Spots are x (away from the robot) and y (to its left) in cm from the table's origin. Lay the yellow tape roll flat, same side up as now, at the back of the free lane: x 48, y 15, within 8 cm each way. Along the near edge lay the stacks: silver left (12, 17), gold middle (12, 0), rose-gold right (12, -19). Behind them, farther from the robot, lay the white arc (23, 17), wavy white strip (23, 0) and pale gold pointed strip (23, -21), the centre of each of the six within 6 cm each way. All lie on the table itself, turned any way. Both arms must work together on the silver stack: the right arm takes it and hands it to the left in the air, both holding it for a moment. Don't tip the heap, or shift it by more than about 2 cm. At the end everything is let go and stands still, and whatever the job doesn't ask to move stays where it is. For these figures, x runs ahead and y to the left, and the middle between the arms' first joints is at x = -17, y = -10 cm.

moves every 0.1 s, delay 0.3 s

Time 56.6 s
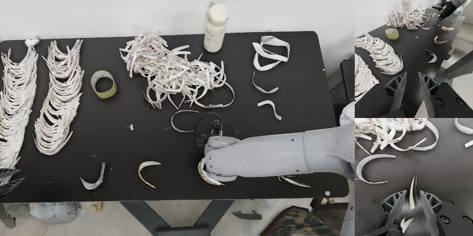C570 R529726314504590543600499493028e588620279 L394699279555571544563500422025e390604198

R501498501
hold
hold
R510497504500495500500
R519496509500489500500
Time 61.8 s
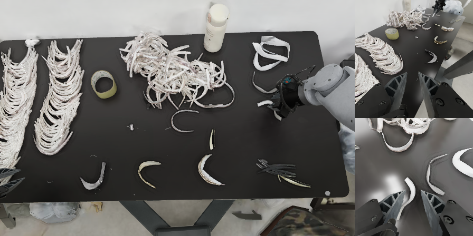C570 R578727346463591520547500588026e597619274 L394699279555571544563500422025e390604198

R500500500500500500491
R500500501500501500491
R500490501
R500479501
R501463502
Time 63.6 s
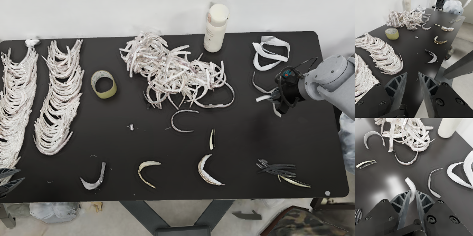C570 R572712344463591520548500588010e603606271 L394699279555571544563500422025e390604198

R473494492
R474495493500501501491
R469495492500503500491
R462495489
R472495493
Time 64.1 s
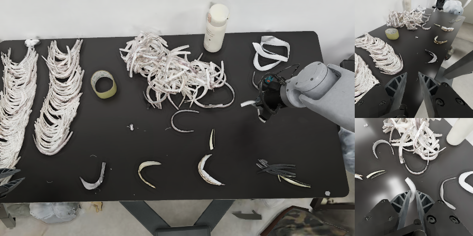C570 R559711339464591521550500586010e604602270 L394699279555571544563500422025e390604198

R473496493501501501491
R469497493
R461497488500501500491
R472498492
R471499492500500501491e496506504
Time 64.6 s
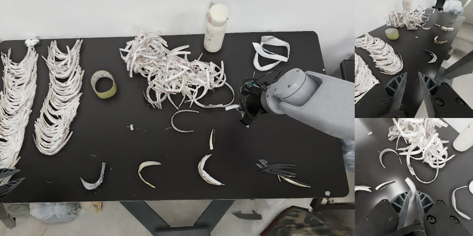C570 R545710334464591523554500584010e602601271 L394699279555571544563500422025e390604198

R469500492500502500491e494508506
R461500488500502501491
R472500492
R472501492
R468502493500501500491
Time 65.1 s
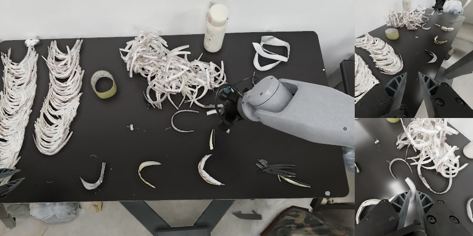C570 R530709329465591524557500582010e599603273 L394699279555571544563500422025e390604198

R460501490500501500491
R472501492
R471502492
R468504494500502500491
R461504493
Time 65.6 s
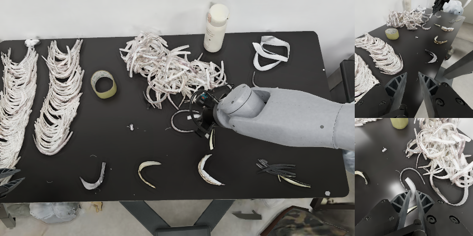C570 R515709325466591525559500581010e592605278 L394699279555571544563500422025e390604198

R472503495
R471503495500501500491
R468504497
R460505494500501501491
R472504496
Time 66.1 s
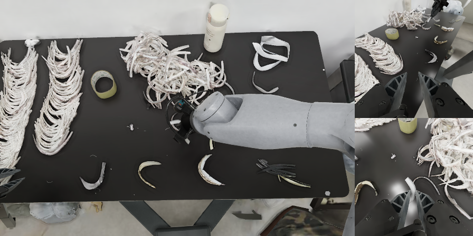C570 R501711322467591525560500580010e583609282 L394699279555571544563500422025e390604198

R472506495500501500491
R469509497501503500491
R462512493
R474509494
R482517496
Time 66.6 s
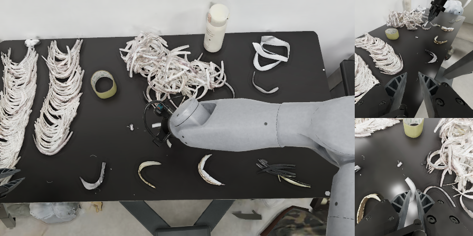C570 R487714320468591527563500577010e572613285 L394699279555571544563500422025e390604198

R486527500
R490523497
R496516497e494515498
R499513501e497513498
R500510500499501500516
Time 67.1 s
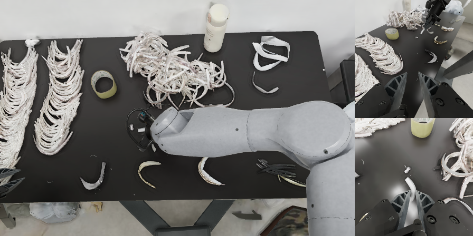C570 R476723317467591527564500577010e562621285 L394699279555571544563500422025e390604198

R499504500500501500516
R499500500500501500513
hold
hold
hold
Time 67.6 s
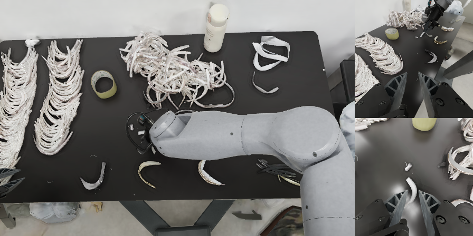C570 R476727317468591527564500577023e560624285 L394699279555571544563500422025e390604198

hold
R501492499
R503484497
R509469494
R514458491
R510470496
R504488501
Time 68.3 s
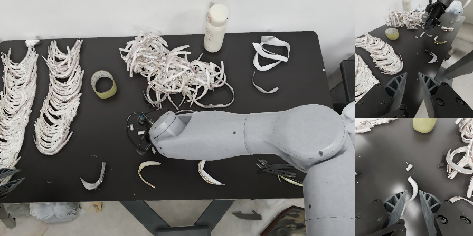C570 R477723315468591527564500577024e562623285 L394699279555571544563500422025e390604198

R502499501
hold
hold
hold
R515499505501504500500
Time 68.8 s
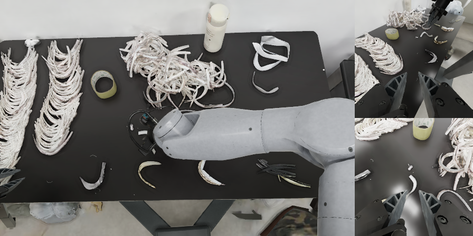C570 R479714314468591527564500577024e569617285 L394699279555571544563500422025e390604198

R530498509501508500500
R524500507500506500500
R524499507500506501500
R529498508501508501500
R539499511501510500500
R525499507500506500500
R525499508500507500505
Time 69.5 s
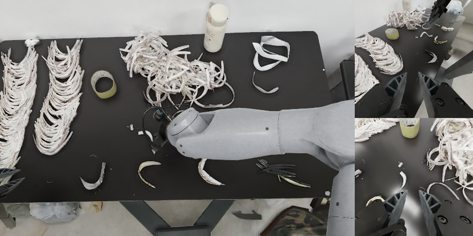C570 R490713317470590531572500570024e576616284 L394699279555571544563500422025e390604198

R530499509501508501505
R538500512501510500500
R526500508500507500500
R524500509500507500500
R529500511500508501500
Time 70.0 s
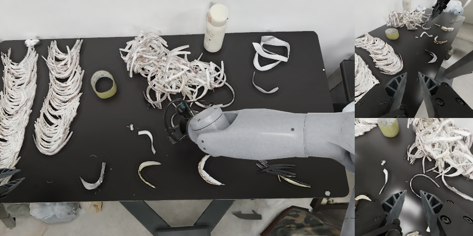C570 R505712322474589536581500559029e586614280 L394699279555571544563500422025e390604198

R537500515501510501500
R524500510501506500500
R523501509501506500500
R529501513501508500500
R537501516501511500500
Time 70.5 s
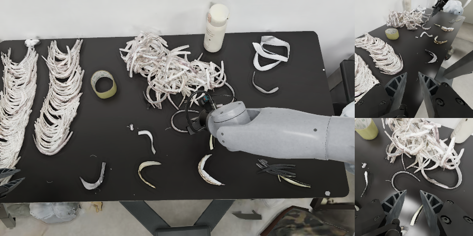C570 R519712328478589540588500547029e594614276 L394699279555571544563500422025e390604198

R524501511500507500500
R524501512500507500500
R528502516501509501500
R535502519502511500500
R523502511500507500500
